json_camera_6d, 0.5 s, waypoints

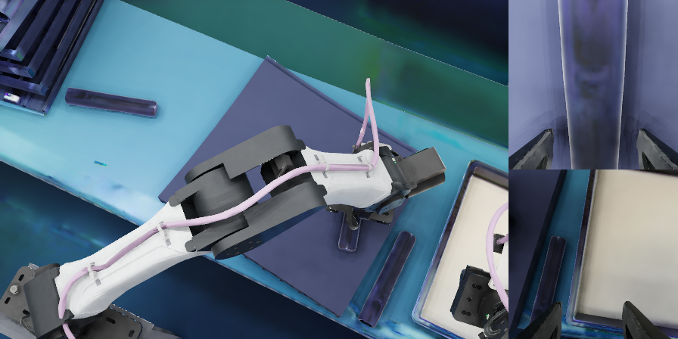R 322 159 746, 14 -18 97, 96 28 -9, 41. L 182 56 940, 4 14 99, 97 23 -7, 56. Camera 959, 0 -33 -94
{"right": {"position": [0.322, 0.159, 0.746], "rotation": [0.260, -0.942, -0.213, 0.955, 0.283, -0.086], "gripper": 0.041}, "left": {"position": [0.182, 0.056, 0.940], "rotation": [0.236, -0.963, 0.128, 0.971, 0.228, -0.072], "gripper": 0.056}}

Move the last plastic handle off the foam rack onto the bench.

{"right": {"position": [0.322, 0.158, 0.746], "rotation": [0.267, -0.941, -0.209, 0.953, 0.290, -0.086], "gripper": 0.041}, "left": {"position": [0.179, 0.058, 0.941], "rotation": [0.238, -0.963, 0.130, 0.971, 0.230, -0.070], "gripper": 0.052}}
